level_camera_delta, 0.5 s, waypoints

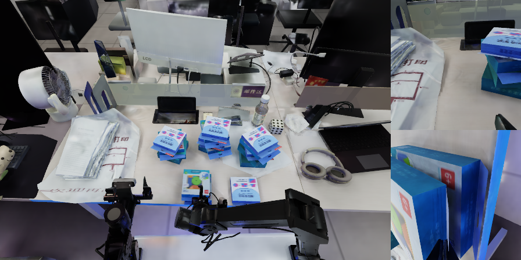R -4 796 290, -10 71 70, -6 70 -72, 2. L -255 716 340, -6 15 99, 100 7 5, 88. Camera 858, -1 77 63, 100 2 0

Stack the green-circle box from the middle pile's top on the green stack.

R507512497499500496498 L500500500
